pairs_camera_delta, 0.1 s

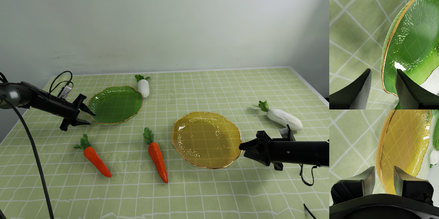R 261 130 536, -61 15 78, -57 -77 -30, 27. L -298 33 665, 50 34 79, 48 -87 7, 33. Camera 535, -4 -70 -71

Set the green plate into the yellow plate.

R: position x=-5 y=+6 z=+5 rotation rx=-0.6 ry=+0.4 rz=+0.0 grip=-1 | L: position x=+5 y=+6 z=+8 rotation rx=+0.0 ry=-0.2 rz=+0.8 grip=-1
